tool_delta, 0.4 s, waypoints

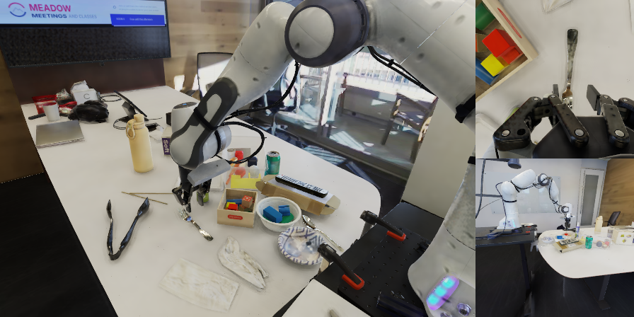R -132 561 731, 3 100 0, -72 2 -69, 46. Camera 648, 1 46 89, 100 -2 0

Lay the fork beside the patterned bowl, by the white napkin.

R493505506497498502499
